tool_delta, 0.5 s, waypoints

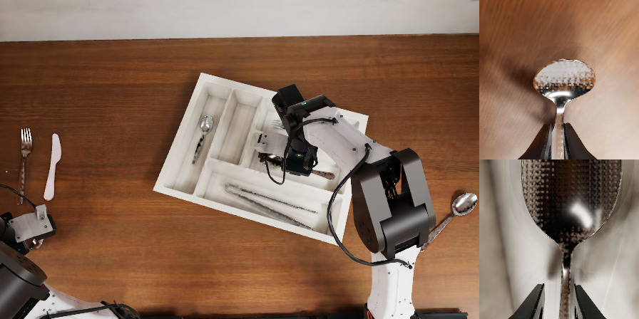R 134 888 336, 4 100 -3, 26 2 97, 21. L -496 893 136, -11 99 -13, 55 -5 -84, 9. Camera 912, 0 93 37, 100 0 0

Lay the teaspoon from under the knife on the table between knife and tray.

R454500399497506553530 L555480396500500457491
